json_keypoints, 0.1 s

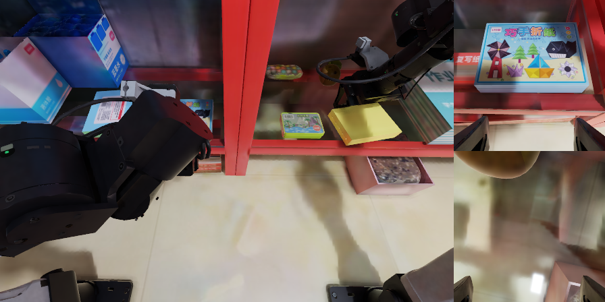R 435 -306 20, 31 10 -94, 22 -97 -3, 78. L 270 112 77, 78 1 -62, 0 -100 -1, 63. Camera 62 7 375, 52 1 -85, 2 -100 0
{"right": {"points": [397.4, -317.8, 133.6, 424.2, -258.2, 21.7, 446.0, -353.7, 18.9]}, "left": {"points": [176.1, 111.0, 151.9, 270.4, 70.7, 77.1, 270.0, 153.7, 77.8]}}

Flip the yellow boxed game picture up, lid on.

{"right": {"points": [372.9, -325.4, 134.2, 406.3, -271.6, 21.1, 415.4, -369.5, 19.9]}, "left": {"points": [176.3, 111.1, 152.0, 270.7, 70.7, 77.2, 270.2, 154.0, 78.0]}}
